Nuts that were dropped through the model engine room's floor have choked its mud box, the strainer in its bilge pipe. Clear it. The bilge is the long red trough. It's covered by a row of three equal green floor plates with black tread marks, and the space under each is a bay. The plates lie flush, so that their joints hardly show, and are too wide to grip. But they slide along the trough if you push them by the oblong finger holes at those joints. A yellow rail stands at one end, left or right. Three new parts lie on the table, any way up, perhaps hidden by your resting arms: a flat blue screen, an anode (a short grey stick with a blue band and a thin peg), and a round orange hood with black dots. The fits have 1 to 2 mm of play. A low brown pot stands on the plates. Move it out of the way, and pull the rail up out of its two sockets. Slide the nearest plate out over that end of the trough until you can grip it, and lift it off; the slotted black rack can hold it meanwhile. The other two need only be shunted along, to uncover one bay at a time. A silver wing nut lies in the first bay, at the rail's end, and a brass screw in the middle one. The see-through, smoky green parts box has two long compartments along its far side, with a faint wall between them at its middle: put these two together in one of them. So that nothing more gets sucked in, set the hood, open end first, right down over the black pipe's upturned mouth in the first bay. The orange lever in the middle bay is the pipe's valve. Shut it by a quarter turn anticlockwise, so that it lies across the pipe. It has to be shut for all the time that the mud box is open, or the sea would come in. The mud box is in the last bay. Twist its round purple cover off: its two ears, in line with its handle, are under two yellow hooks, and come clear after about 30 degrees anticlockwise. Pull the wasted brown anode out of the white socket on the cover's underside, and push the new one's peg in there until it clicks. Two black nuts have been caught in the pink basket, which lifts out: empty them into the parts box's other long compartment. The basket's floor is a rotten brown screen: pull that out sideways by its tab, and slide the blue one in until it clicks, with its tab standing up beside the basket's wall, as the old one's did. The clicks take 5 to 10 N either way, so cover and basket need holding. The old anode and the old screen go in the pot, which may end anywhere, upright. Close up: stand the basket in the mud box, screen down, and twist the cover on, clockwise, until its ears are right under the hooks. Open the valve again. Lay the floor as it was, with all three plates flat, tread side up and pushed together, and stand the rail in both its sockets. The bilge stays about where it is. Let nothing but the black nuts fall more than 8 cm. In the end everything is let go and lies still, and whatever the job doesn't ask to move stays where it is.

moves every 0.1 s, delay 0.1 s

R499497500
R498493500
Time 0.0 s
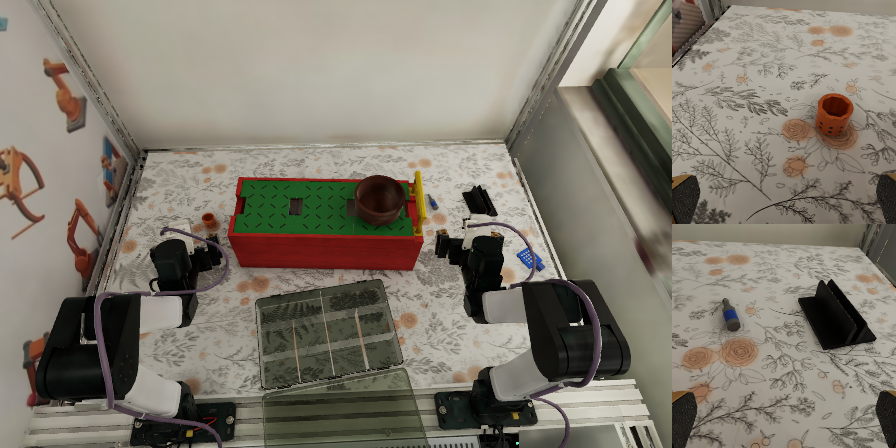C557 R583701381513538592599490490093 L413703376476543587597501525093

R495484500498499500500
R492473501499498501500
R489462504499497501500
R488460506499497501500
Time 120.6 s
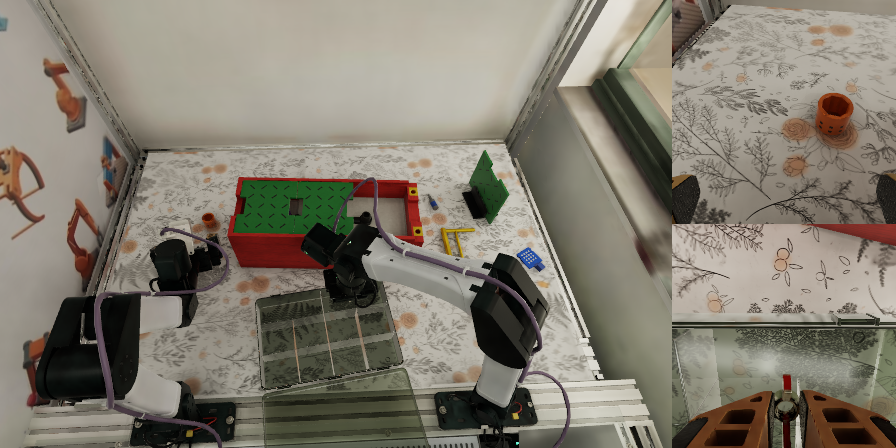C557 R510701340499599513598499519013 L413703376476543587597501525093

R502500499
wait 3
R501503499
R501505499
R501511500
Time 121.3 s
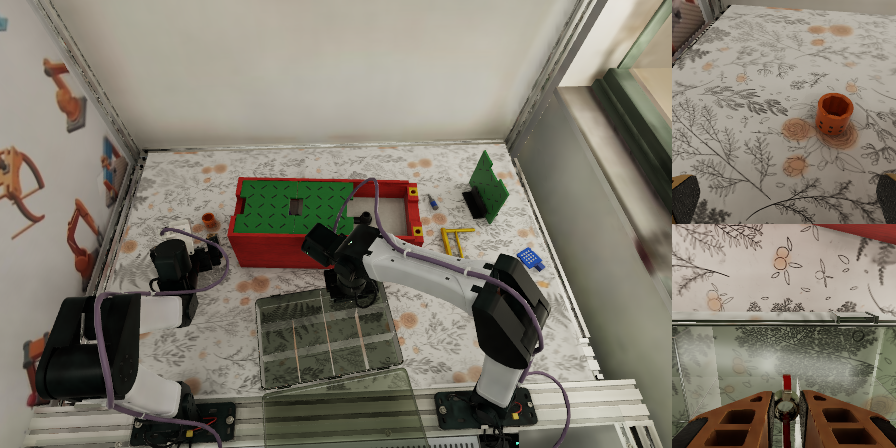C557 R510701340499599513598498519013 L413703376476543587597501525093

R500515501
R498515503
R495514505
R493513506
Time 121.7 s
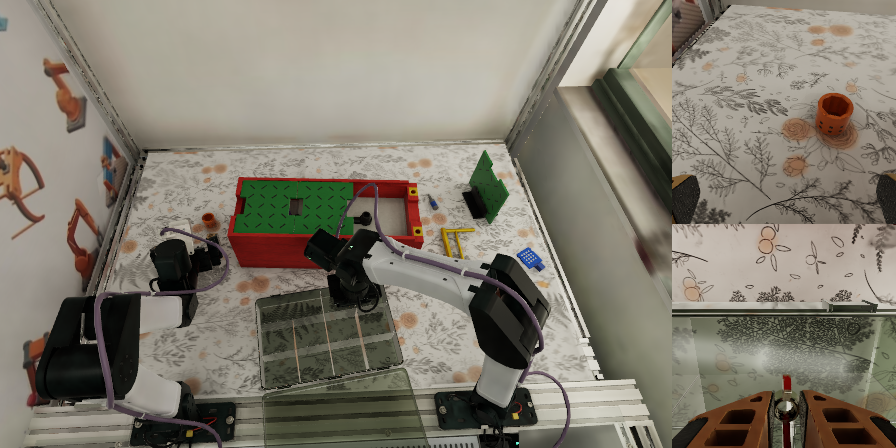C557 R512704338502599511598496519013 L413703376476543587597501525093

R494514506
R494515505
R494515505
R495515505
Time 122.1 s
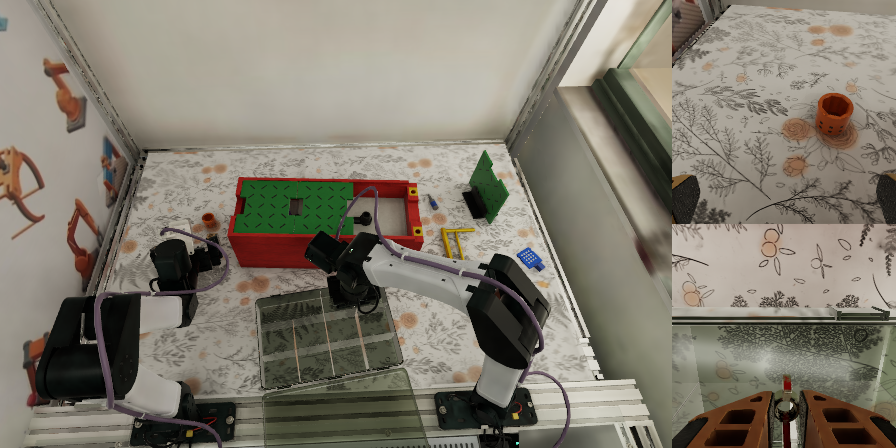C557 R511706339500599513598498519013 L413703376476543587597501525093

R495514504
R496512504
R497511503
R497511503
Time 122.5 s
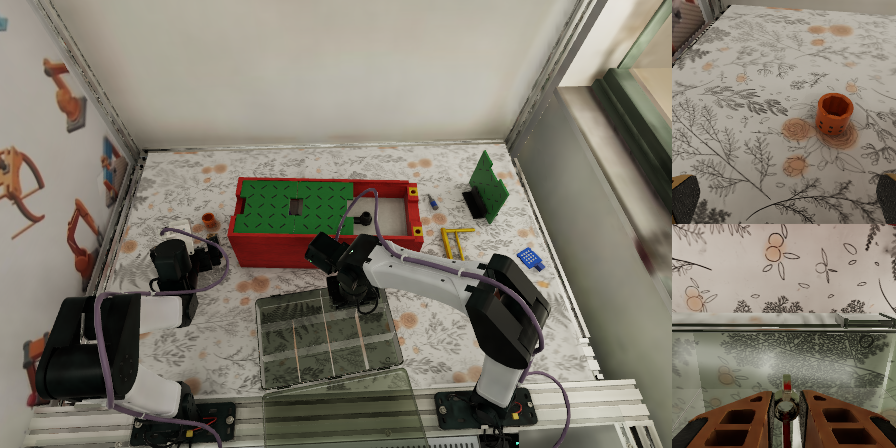C557 R511707339499599513598498519013 L413703376476543587597501525093

R497511503
R497511503
R498511503
R498511503
R498511503
R498511503
R498511502
R498511502
R498508502
R498505502
R498504502
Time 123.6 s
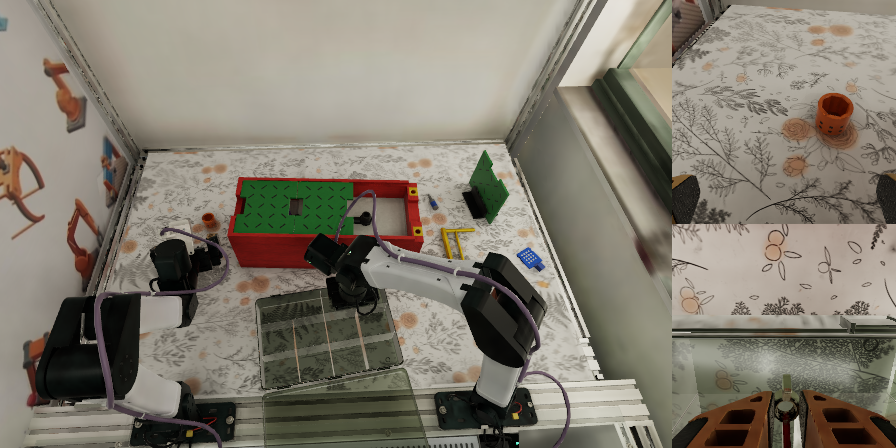C557 R511709339500599513598498519013 L413703376476543587597501525093

R498504502
R498505502
R498505502
R498504502
R499502502
R499502502
R499502501
R499502502
R499502502
R499502502
R499502501
R499502502
R499502501
R499502501
R499501501500500500514
R499501501500500500512
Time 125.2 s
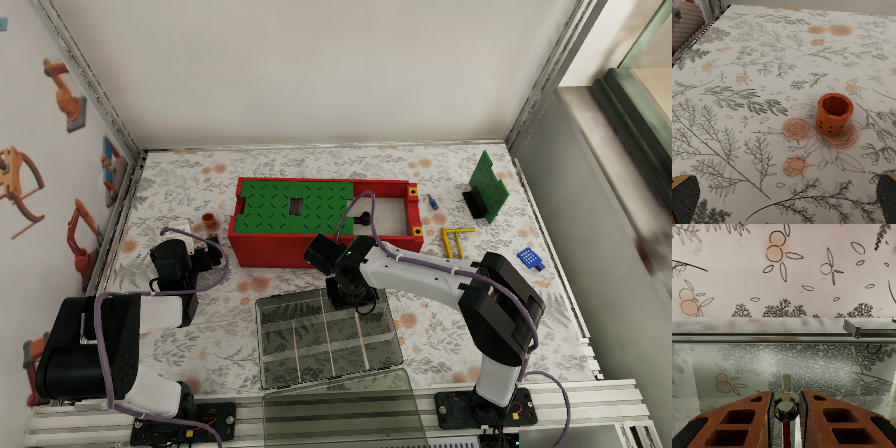C557 R511710339500599513598498519014 L413703376476543587597501525093

R499501501500500500510
R499502501
R499502501
R499501501
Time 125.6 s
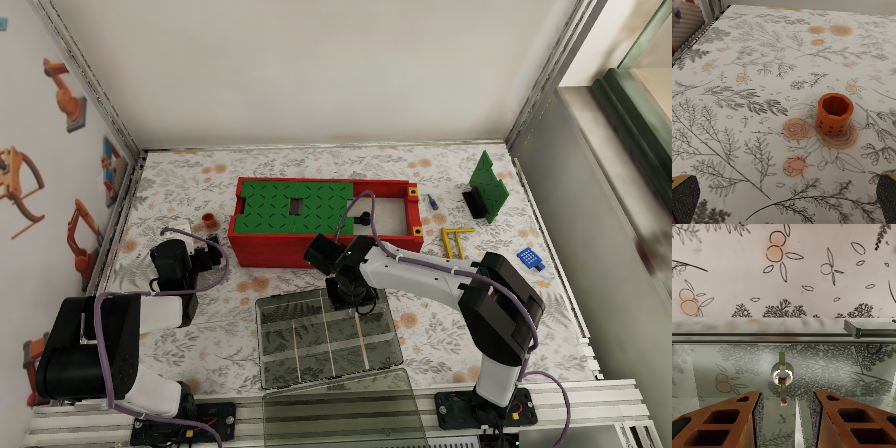C557 R510710339500599513598498519025 L413703376476543587597501525093

R500501501
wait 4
L500500502499501500500
L501499503497501500500
L502498507494503500500
L503496512492505500500
L504493516490506499500
L504495515487508499500
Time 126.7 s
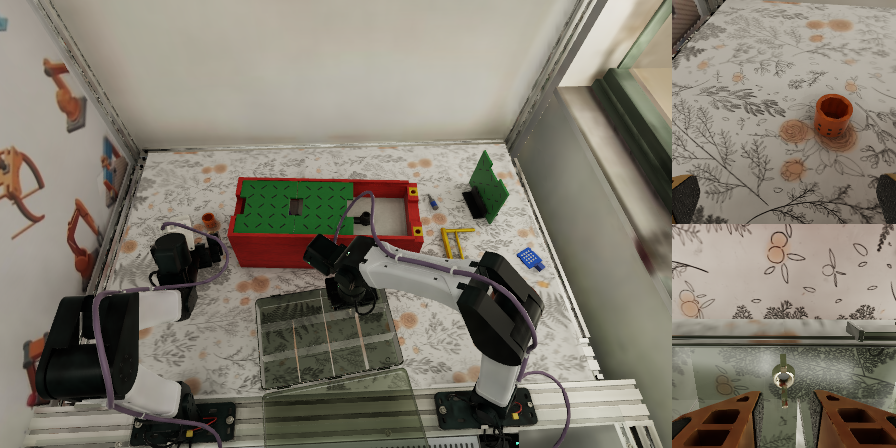C557 R510710339500599513598498519025 L413702379478547585597502524093

L505497515484509499467
L507501513482510499467
L508504513479511499483
L509510511477512499500
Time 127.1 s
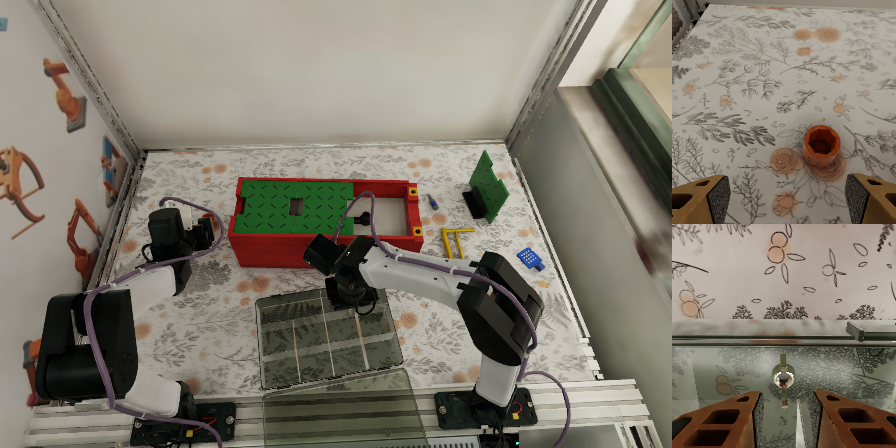C557 R510710339500599513598498519025 L414696387485555582599503517061

L508515509475512499500
L508517506475512499500
L508516505476512499500
L508516505476512499500
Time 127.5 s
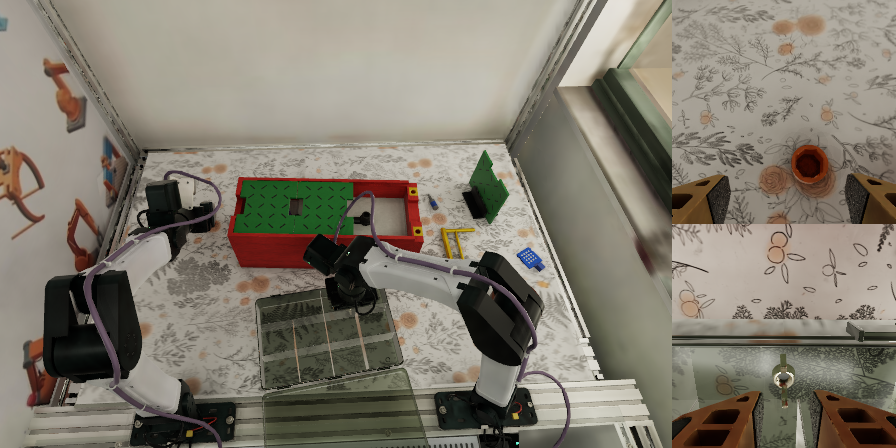C557 R510710339500599513598498519025 L415696395492569572600504507061

L508516504477511498500
L507517502479510498500
L506518497480509498500
L505517493484507498500
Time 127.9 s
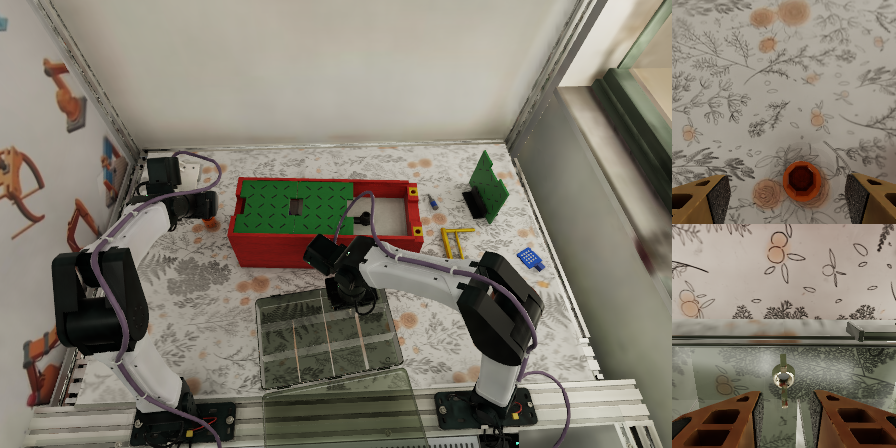C557 R510710339500599513598498519025 L416696400498578563600504499061

L504516492486506498500
L504516493488505498500
L503516497489505498500
L503514497491504498500
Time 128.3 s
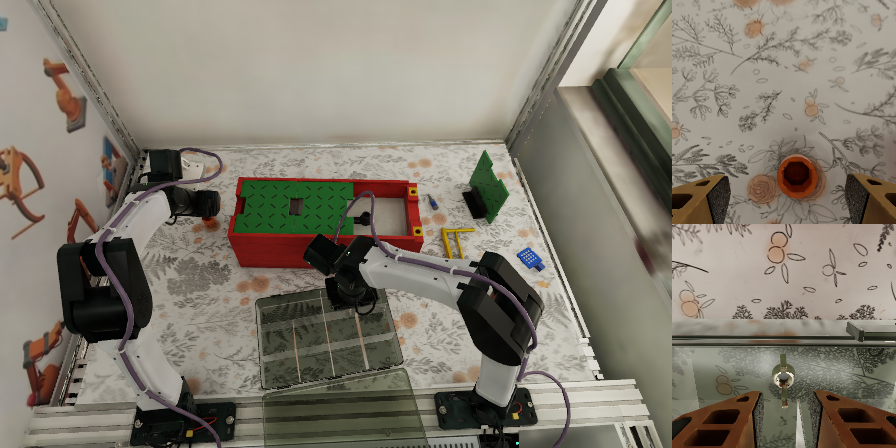C557 R510710339500599513598498519025 L417698400501583556600503495061

L502513496492504499500
L502513495493503499500
L502511496494503499500
L501510496495502498500
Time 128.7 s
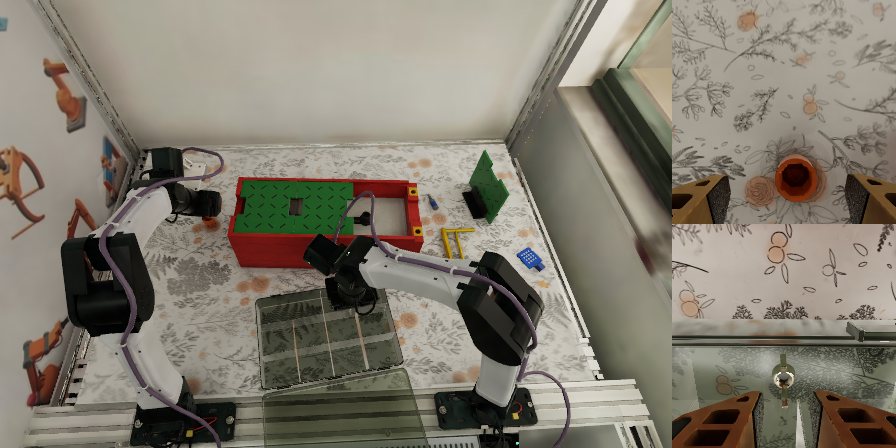C557 R510710339500599513598498519025 L417700401502585553600502493061

L502508496495502498500
L502507496496502498500
L501507496495502498500
L501507496496502498500
L501507496496502498500
L501508496496502499500
L501507496496502499500
L501508496496502499500
L501507496496502499500
L501508496496502499500
L501508496496502499500
L501508496496502499500
L501508496496502499500
L501508496496502499500
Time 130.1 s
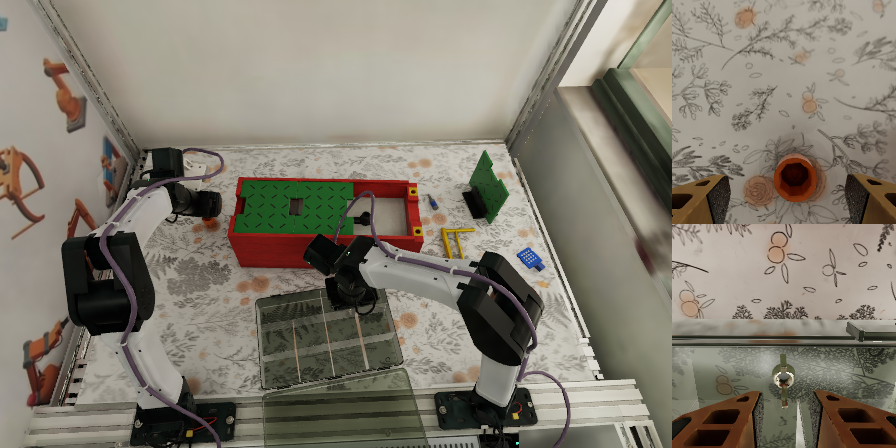C557 R510710339500599513598498519025 L417701401502585552600502492061

L501507496496502498500
L501505497497501498500
hold
hold
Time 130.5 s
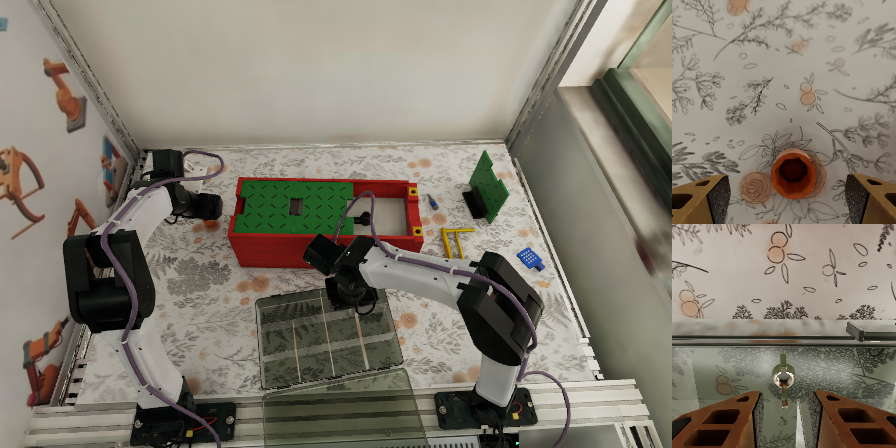C557 R510710339500599513598498519025 L418703400504587549600501491061

hold
L501501500
L501503500
L501510501
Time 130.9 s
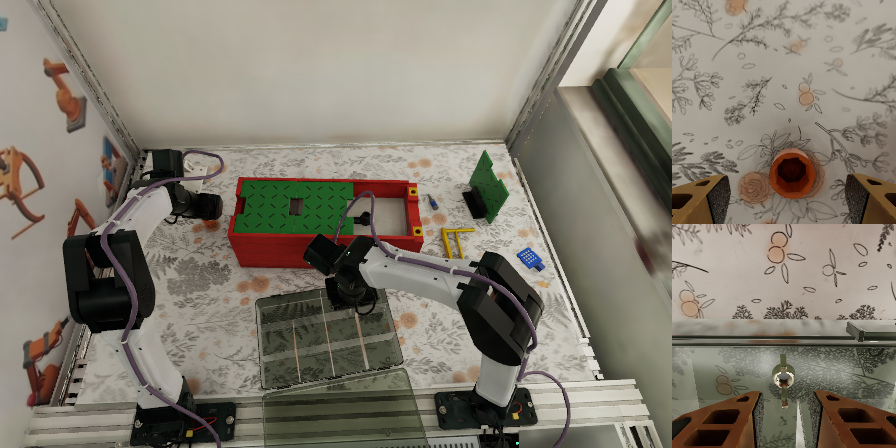C557 R510710339500599513598498519025 L418703400504587549600500491061

L502516501
L502520501
L502521502
L502521500
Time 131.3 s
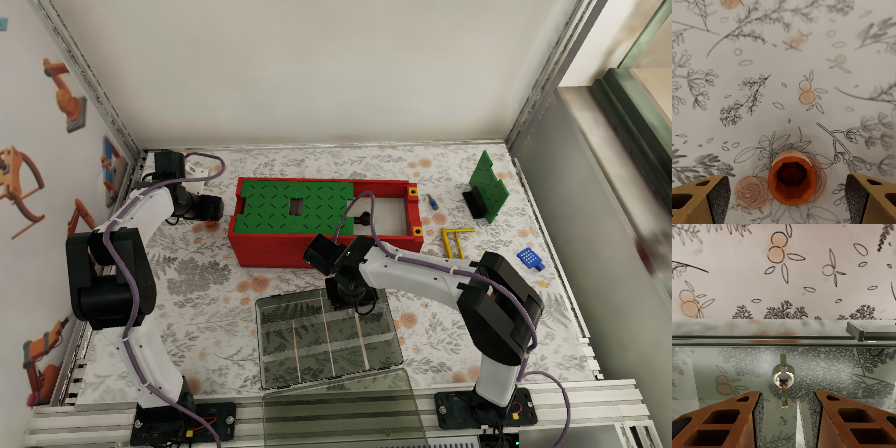C557 R510710339500599513598498519025 L418706400504587548600500491061

L502517500
L502515500
L502514501
L502516500
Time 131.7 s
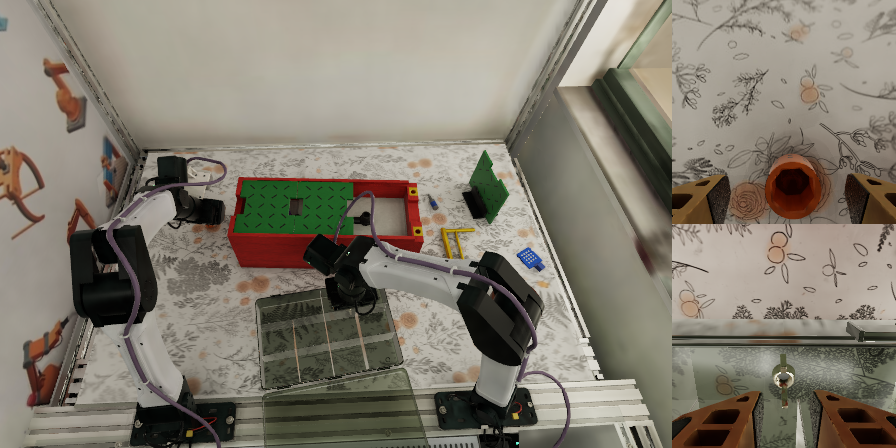C557 R510710339500599513598498519025 L418709400504587548600500491061

L503517499
L503515498
L502513499
L503511499
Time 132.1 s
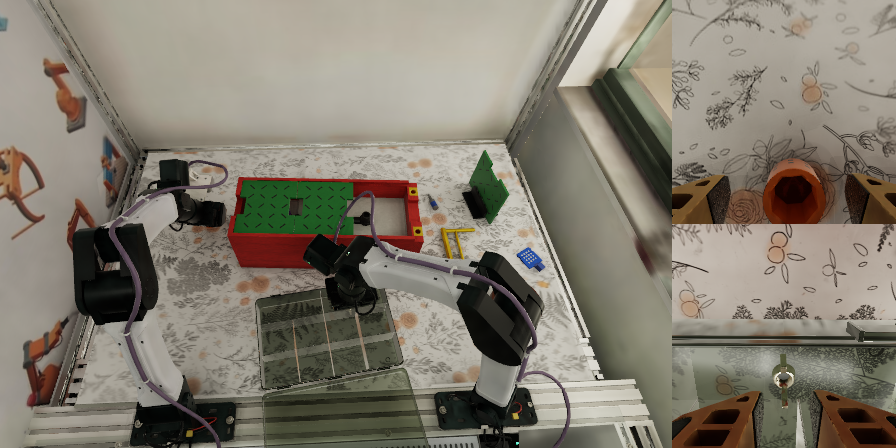C557 R510710339500599513598498519025 L418712400504587549600500491061

L503509498
L503509497
L503508497
L503508498
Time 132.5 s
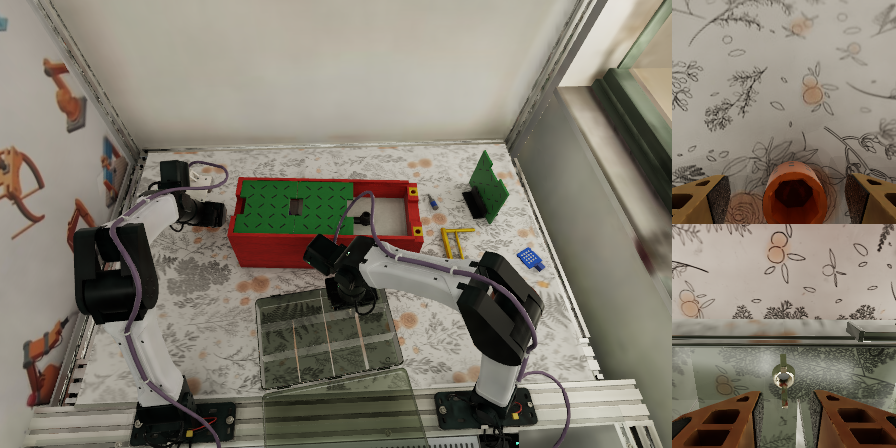C557 R510710339500599513598498519025 L418713400504587549600500491061

L503508498
L503508498
L503508497
L503508497
L502507498
L502505499
L502504499
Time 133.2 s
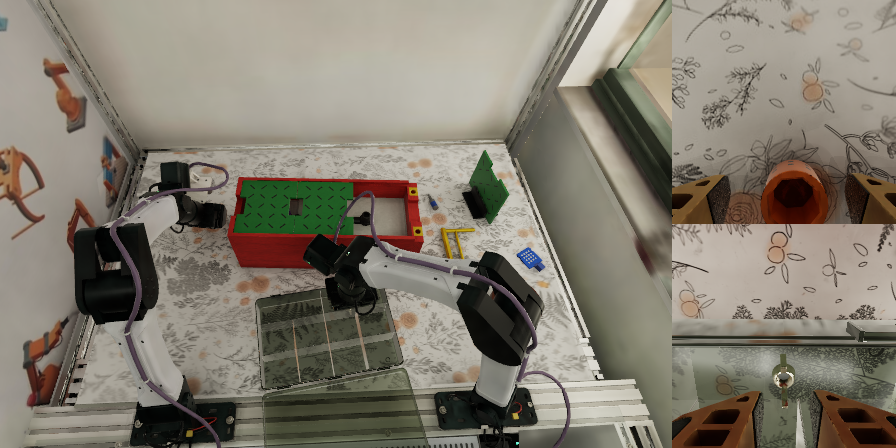C557 R510710339500599513598498519025 L418713400504587549600500491061

L502505499
L502505499
L502505499
L502504499
L501504499
L501504499
L502504499
L502504499
L502504498
L502504499
L502504499
L502504499
L502504499
L502504499
L502504499
L501504498
L501503498
hold
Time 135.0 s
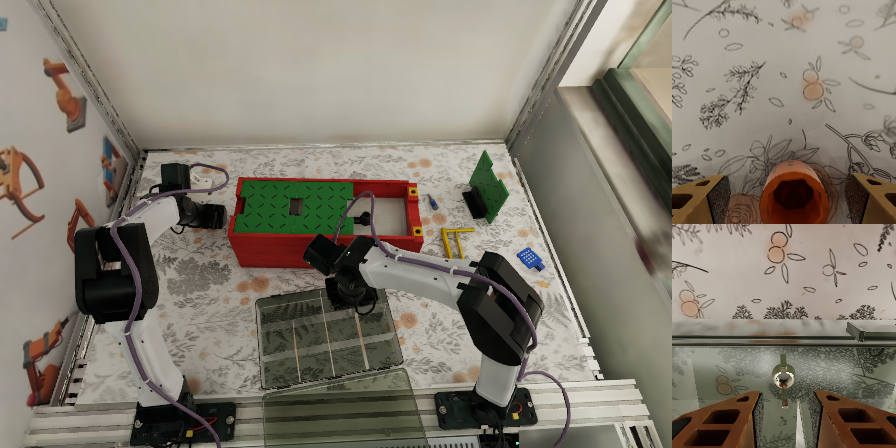C557 R510710339500599513598498519025 L418714400504587549600500491060

hold
hold
L500500500500500500460
L500500500500500500460
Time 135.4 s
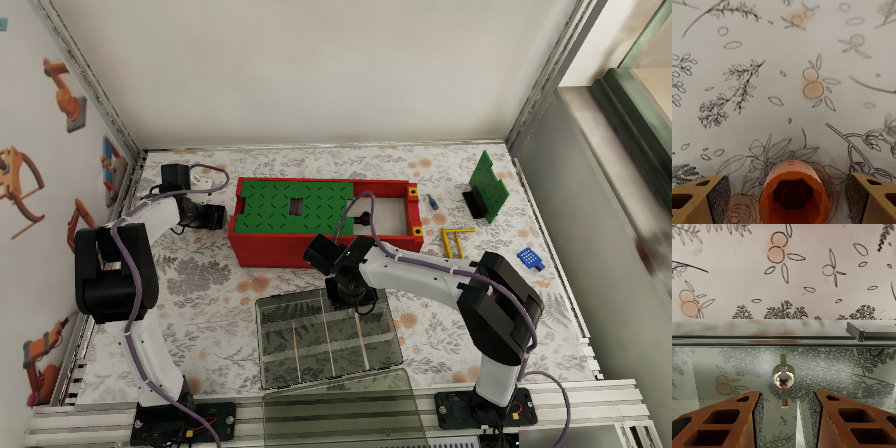C557 R510710339500599513598498519025 L418714400504587549600500491041

L500500500500500500460
L500500500500500500470
L500500500500500500470
L500500500500500500470
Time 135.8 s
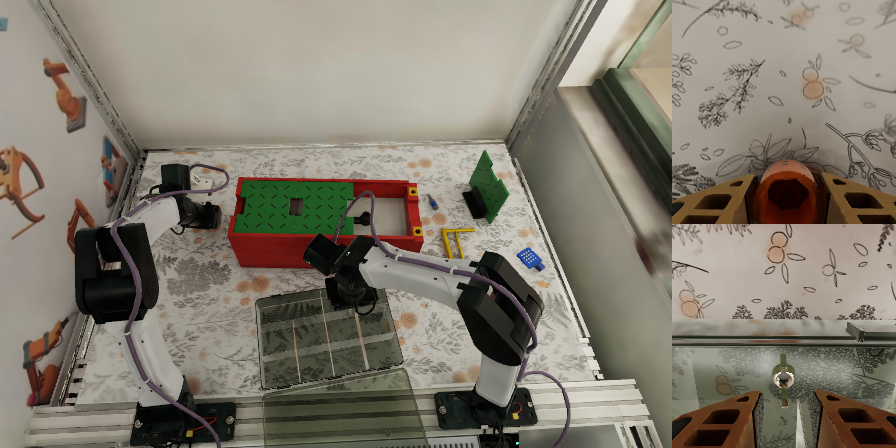C557 R510710339500599513598498519025 L418714400504587549600500491031

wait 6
R500496500 L500496500
R500492500 L500492500
R499481501 L500481500
R499470501 L501469500
R500460501501502504535 L504452498499498498490
R504456499502503506535 L507436497500497495490
R506459497503505509517 L512428494500496492490
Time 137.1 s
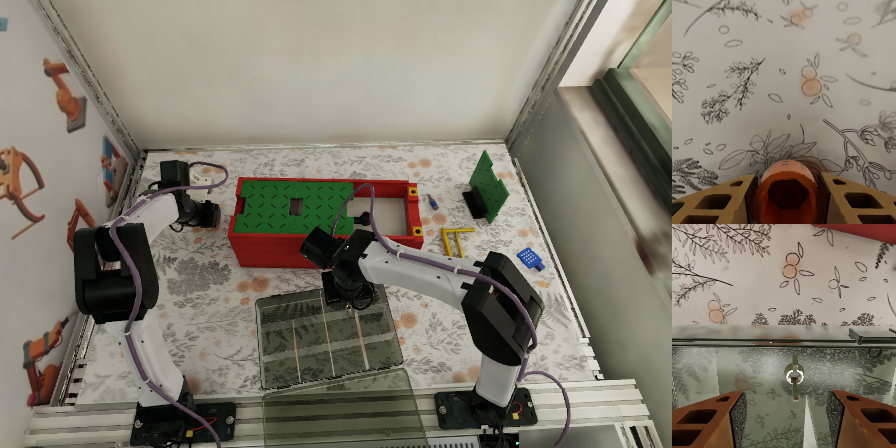C557 R508704341497599514598501519059 L418710400505588546600499492031

R506459499505506512500 L516426489500496490490
R505464501506508514500 L519430485499496489490
R505472501505508514500 L521436481497495487490
R504479502505508515500 L522439479496495486490
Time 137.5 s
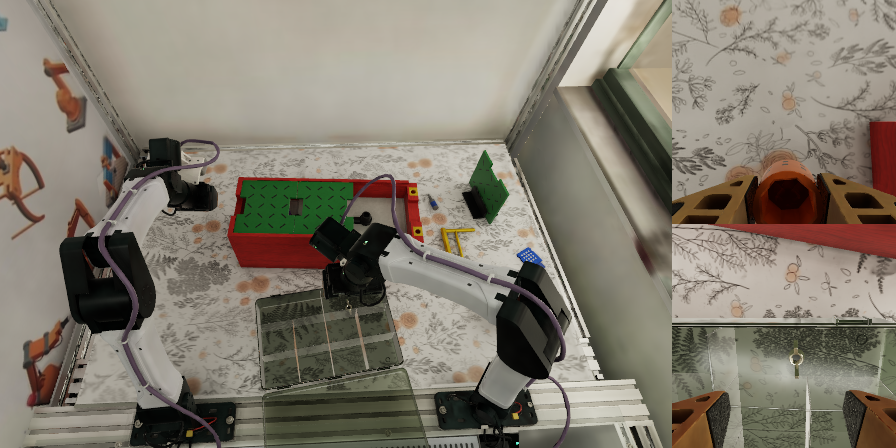C557 R509695341488598518598509516059 L421695400510587548599491496031

R500480505506508516500 L523438478496494486490
R498482505506507514500 L518449481498496490490
R495478506507507517500 L520449479497495488490
R495476508509508519500 L523448477496494486490
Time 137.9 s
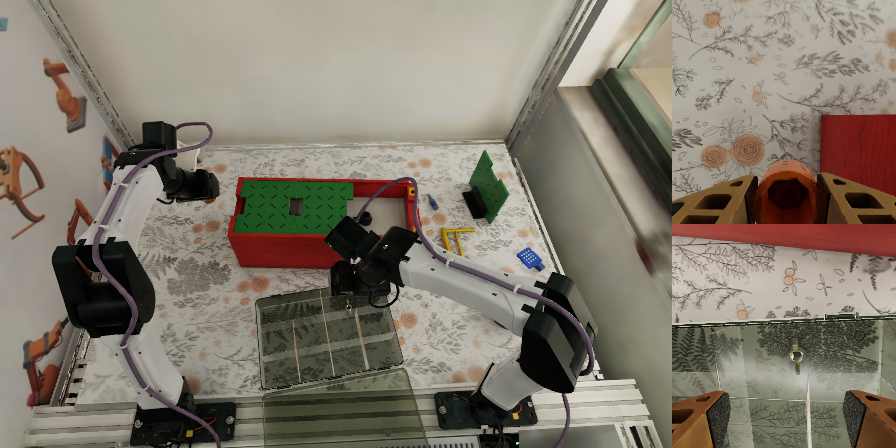C557 R511692341479595522598520510059 L427683397519587545598478502031

R496476508508508519500 L522449478496494486490
R495472510510508523500 L527450475495493483490
R494469511511509526500 L532454470492492480490
R494468511513509528500 L536457467490491478490
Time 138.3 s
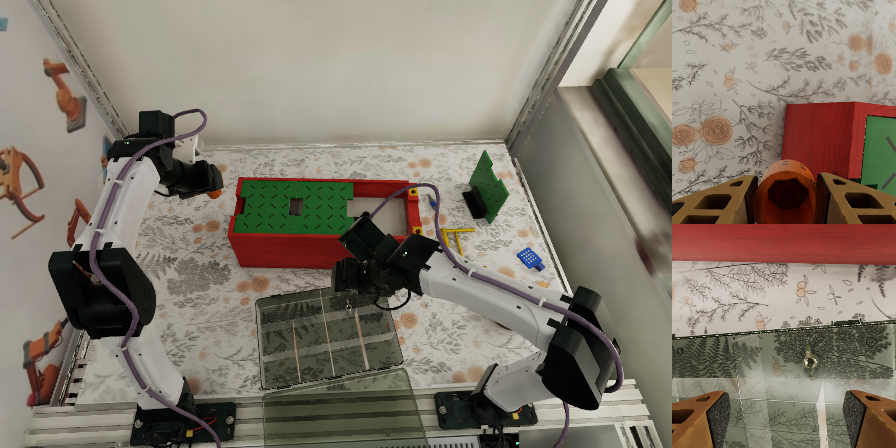C557 R512689342468590528595532506059 L432676394527587542594466509031

R492463513514509530500 L538459466489490477490
R490461515515508532500 L538462465488489477490
R490459516515508532500 L537463465487489477490
R490457515516507533500 L537465465485490477490
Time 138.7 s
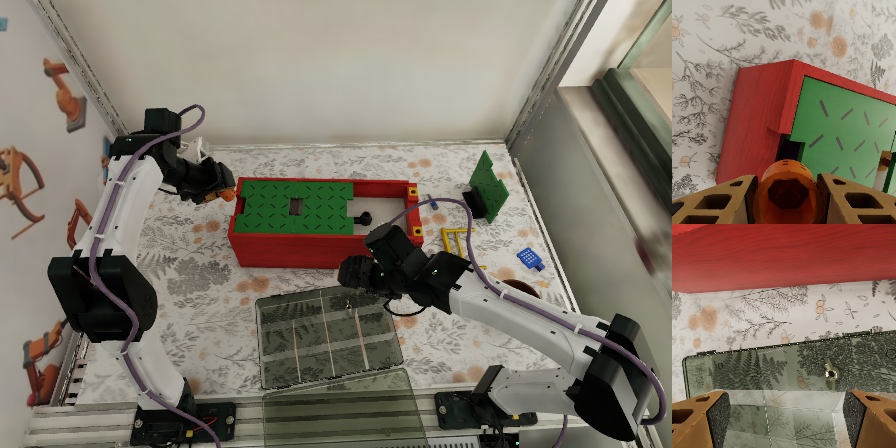C557 R513685343450577541584554501059 L444670388543583535582448525031

R490454515516506533500 L537469465484490477490
R491453515517505533500 L536471465482490478490
R491451515518504533500 L536472464482491479490
R491450513518503533500 L535474463480492480490
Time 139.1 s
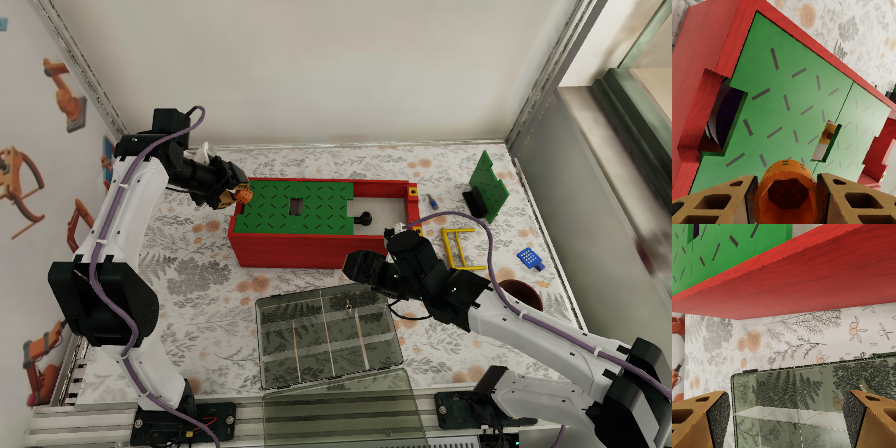C557 R512680346437559551569572502059 L454666383556578529566437541031

R492448512518502533500 L534475462479492481490
R493446512519501532500 L533475463478492481490
R494445510519501530500 L532476462478492482490
R495445508519500529500 L532475462477493483490
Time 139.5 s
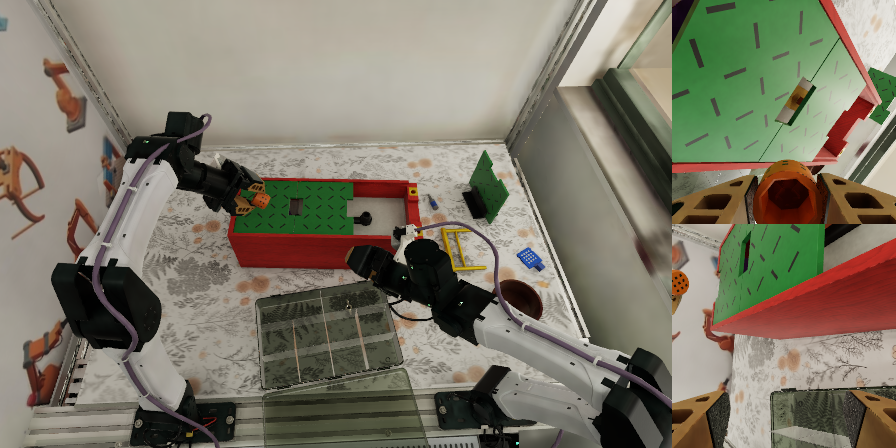C557 R511676349428539557552585507059 L464664376567571519551436558031

R497444507520500529500 L532474463477494483490
R499444506520499528500 L532473464476494484490
R499446505520499528500 L531474463475494484490
R499451504519498525500 L529476464475495486490
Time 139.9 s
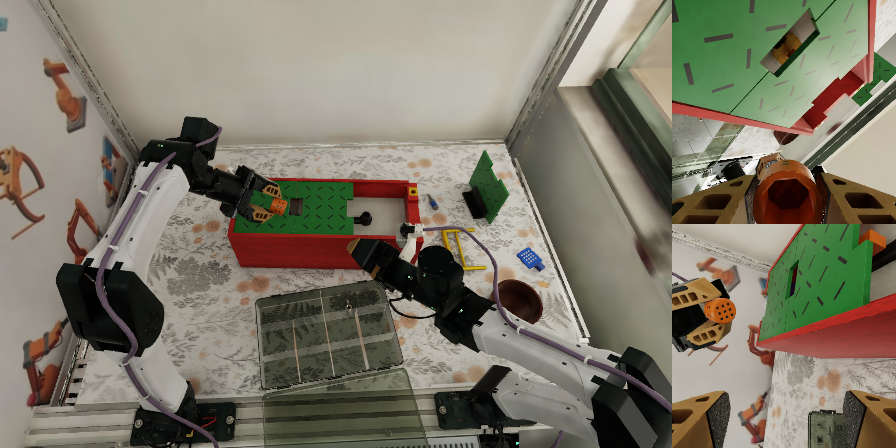C557 R511670351423520561536592515059 L473662371575565511540443572031

R499456502517498521500 L526477467478496487490
R501458500515498519500 L521478472481497489490
R502460498513498516500 L517481476485497491490
R502466497511498513500 L514481479488498492490
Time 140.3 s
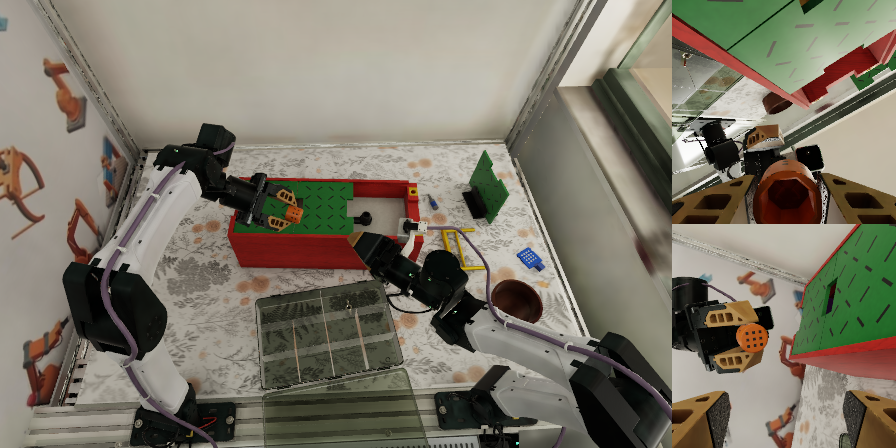C557 R510664354421502562521595524059 L482661364582557500530457585031

R502472497509498510500 L512483481491498493490
R502476496508499509500 L510482482493499493490
R503479497507499508500 L509482483494499493490
R503481496507499507500 L509482484494500494490
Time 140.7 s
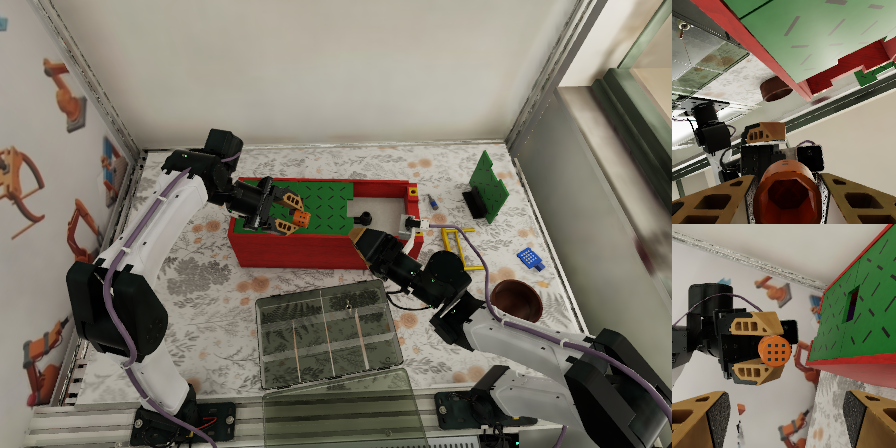C557 R510661354421496561517595527059 L485662362584554497526465590031

R503482496506499506500 L509482483494500494490
R503483496506499506500 L507482484496500495490
R503483497506499506500 L505483486498501496490
R503483497505499506500 L502482488500501496490
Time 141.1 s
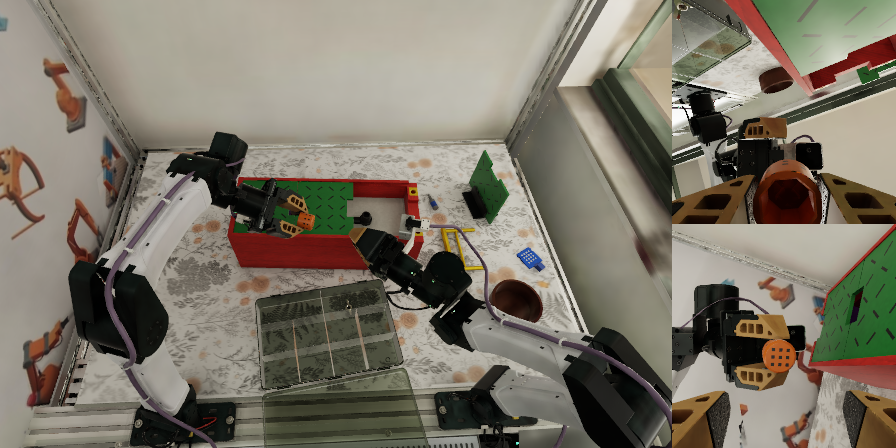C557 R510660354421495561516595528059 L487662361585552495524469592031

R503484497505499506500 L502481488501501496490
R502484496505499505500 L501481488501501496490
R502483496505499505500 L501482488500501497490
R503484496505499505500 L501481487500501497490
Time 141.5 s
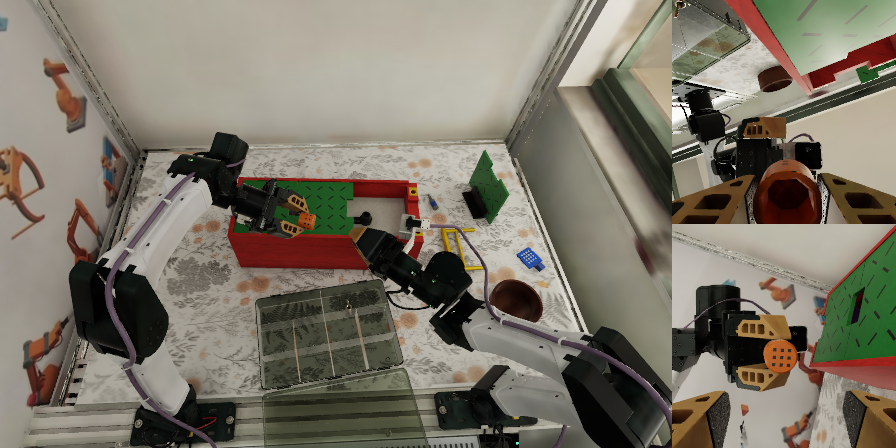C557 R510660354421495561516595528059 L487662361586551495524469592031

R503484496505499505500 L501481487501501497490
R503484496505499505500 L501481487501501497490
R503484496505499505500 L501482487501501497490
R503484496505499505500 L501482487501502497490
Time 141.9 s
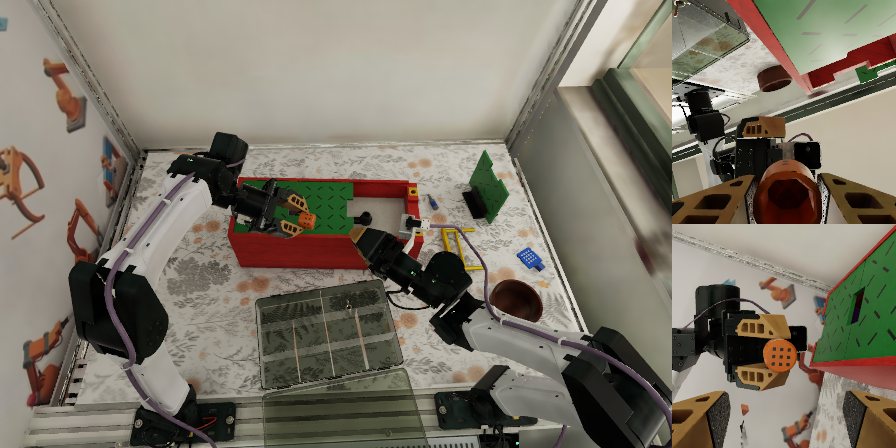C557 R510660354421495561516595528059 L487662361586551495524469592031

R502484496505500505500 L501483487501502497490
R502486497505500504500 L501482487500502497490
R502489497504500503500 L501482487500502497490
R501491498503500502500 L501483487500502497490
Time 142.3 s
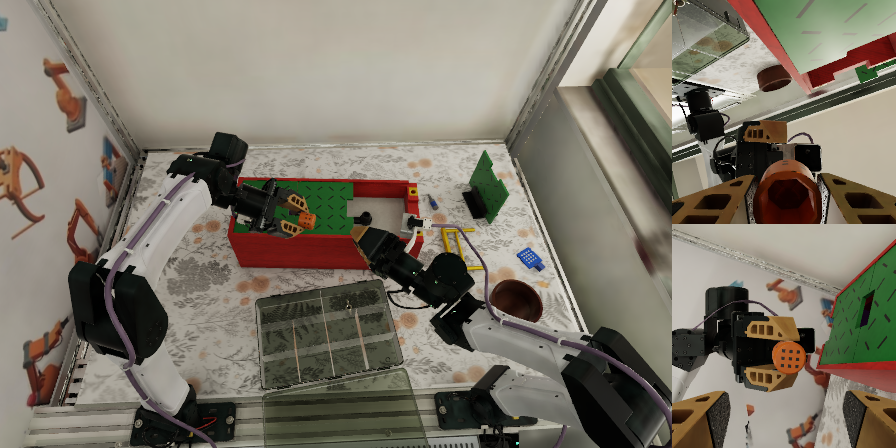C557 R510658353421491561513594531059 L487661361586551495524469592031

R501493498 L501483487500501497490
R501493498 L501483487
R501493498 L500483488
R501493498 L500483488501502497490
R501493498 L501482487501502497490
R501493498 L501482487501502497490
R501493498 L500483488501502498490
R501493498 L500483488
R501494498 L501483488501502498490
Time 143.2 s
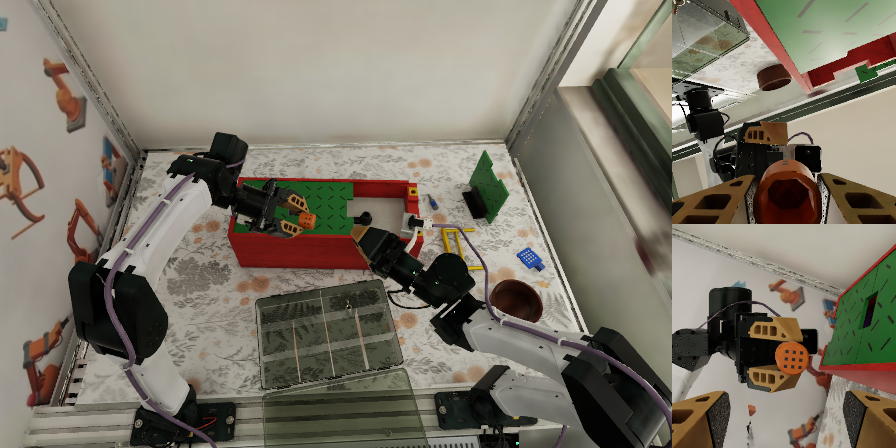C557 R510658353421491561513594531059 L487661361586551495523469592031

R500495499 L501482487501502498490
R500498499 L500483488501502498490
L500483488501502497490
R500500500 L500500500500500500490
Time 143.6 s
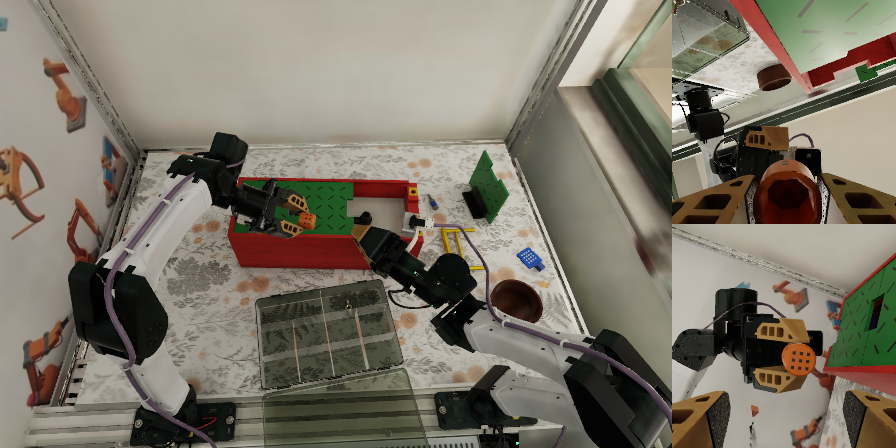C557 R510656353421489561512594532059 L487661361586551495523469592031

hold
hold
L500500498
L499500497
L499500497
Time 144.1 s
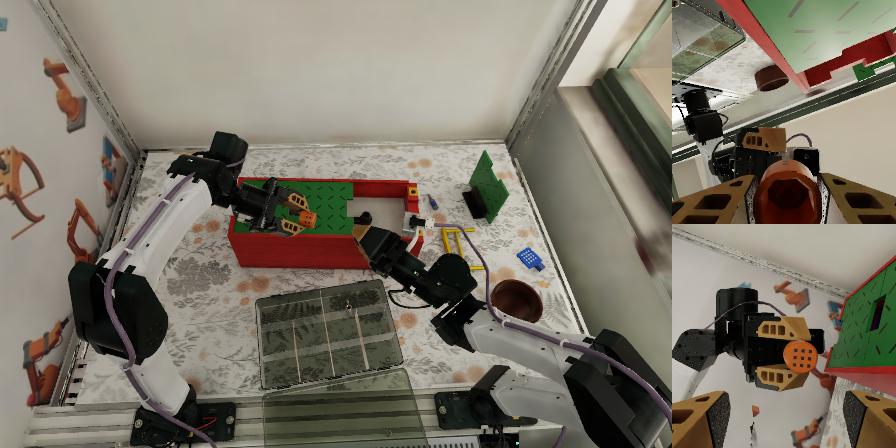C557 R510656353421488560511594533059 L487661362586551496523468592031

L499500497
R500500500 L499500497
L499500497
L499500497
L500500497
L500500497
L500500498
L500499498
L500500498
L500500498
L500500498
L500500498
L500500498
L500500498
L500500498
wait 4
L500499500
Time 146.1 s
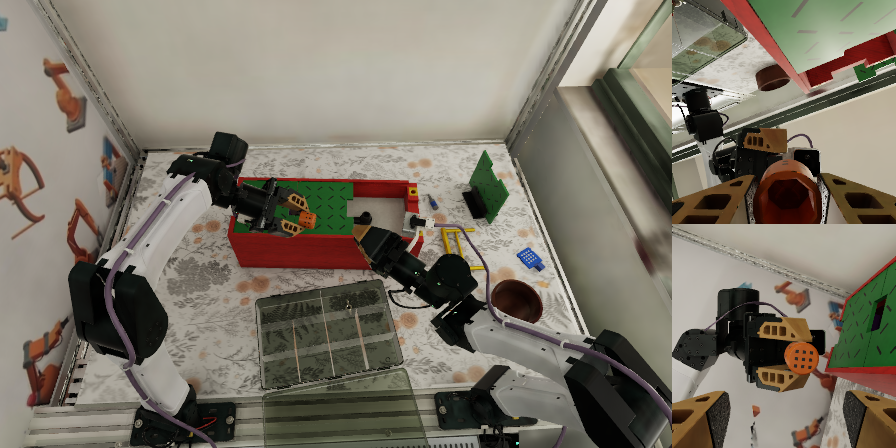C557 R510656353421488560511594533059 L487661362586551496523468592031

L500499502501500500490
L500499503
L501499503
L501499503
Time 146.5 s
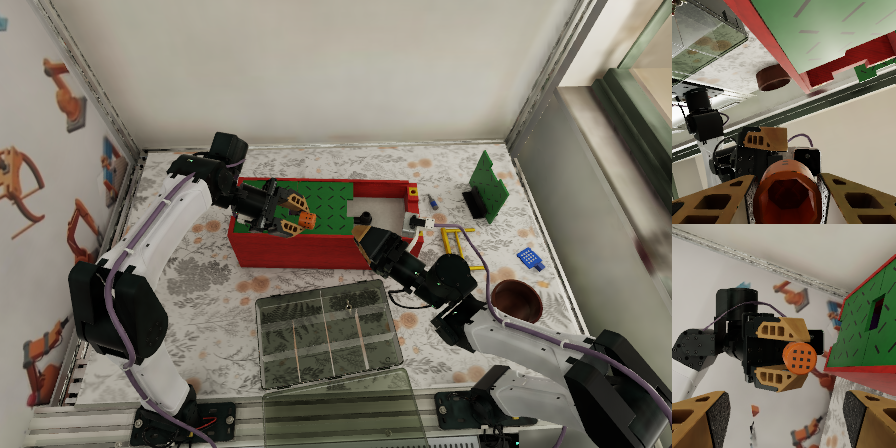C557 R510656353421489560512594532059 L487661362586551495523468592031

L501499503
L501499503
L501499503
L500499503
L500498503
L500497502
L500497502
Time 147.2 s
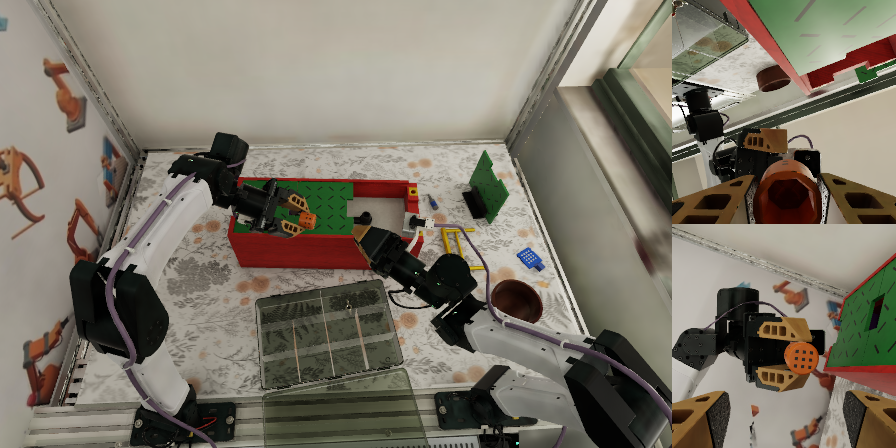C557 R510656353421489561512594532059 L487662362586551495523469592031

L500497502
L500497502
L500497502
L500497502
L500497502
L500488494502501498490
L500480486501502497490
L500481486501501497490
L500481487501501497490
L501481489502501497490
